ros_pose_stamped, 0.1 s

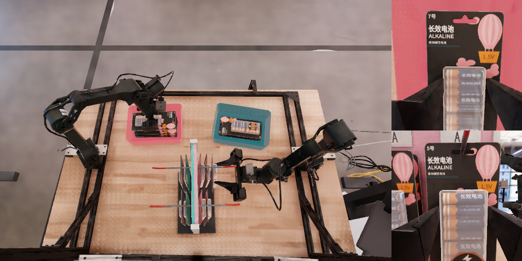R -99 -67 222, -2 98 20, 100 2 0, 56. L 181 191 91, 0 -22 -98, -100 -6 1, 50. Camera -312 -7 1026, 42 2 -91, 1 -100 -1
right_pose: {position: {x: -0.0988, y: -0.0671, z: 0.2216}, orientation: {x: -0.442, y: -0.450, z: -0.543, w: 0.555}}
right_gripper: {position: 0.0556}
left_pose: {position: {x: 0.1811, y: 0.1910, z: 0.0912}, orientation: {x: 0.725, y: -0.680, z: 0.076, w: 0.079}}
left_gripper: {position: 0.0500}

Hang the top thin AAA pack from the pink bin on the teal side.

right_pose: {position: {x: -0.0985, y: -0.0668, z: 0.2215}, orientation: {x: -0.442, y: -0.450, z: -0.543, w: 0.554}}
right_gripper: {position: 0.0147}
left_pose: {position: {x: 0.1810, y: 0.1911, z: 0.0912}, orientation: {x: 0.725, y: -0.680, z: 0.075, w: 0.079}}
left_gripper: {position: 0.0082}
